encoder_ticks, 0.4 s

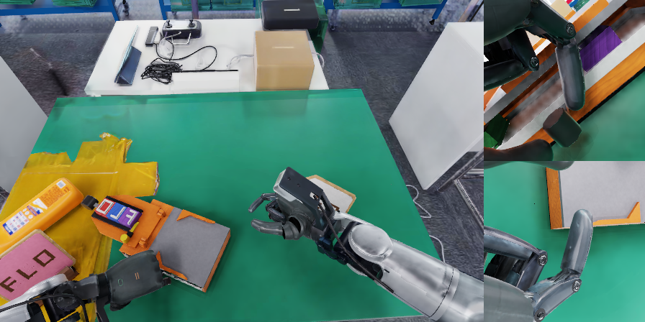R joints -40 -30 66 -86 -41 -2 9, 399 -57 205, -22 93 -28, 92 10 -38, 28, tips 75 129 61, 55 130 143, 33 95 74, 11 104 76, -11 113 68. L joints -28 36 -68 -81 -73 10 -16, 314 173 26, 33 -13 -94, -7 98 -17, 25, tips 47 -127 87, 4 -131 146, -10 -96 73, -31 -98 75, -50 -97 68. Camera 153 -23 734, 59 -2 -81, -2 -100 1
1591,1708,2795,1069,1580,2021,2153,28,75,129,61,55,130,143,33,95,74,11,104,76,-11,113,68,1726,2454,1274,1128,1217,2162,1869,25,47,-127,87,4,-131,146,-10,-96,73,-31,-98,75,-50,-97,68

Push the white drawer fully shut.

1591,1708,2795,1069,1580,2021,2153,33,75,129,61,55,129,143,33,95,74,11,104,76,-11,113,68,1718,2496,1282,1031,1237,2100,1875,30,46,-127,87,4,-130,146,-10,-96,73,-31,-98,75,-50,-97,68
